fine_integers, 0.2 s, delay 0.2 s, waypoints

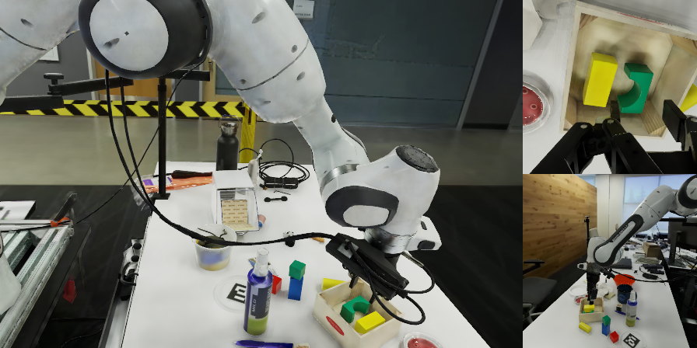R 705 37 92, 6 22 -97, -59 80 15, 47. Camera 354 -507 607, 18 90 -41, 98 -15 9
70531,3652,9222,-9173,28615,2949,4685

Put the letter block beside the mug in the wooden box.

64373,-886,9954,-14315,27068,1680,6672
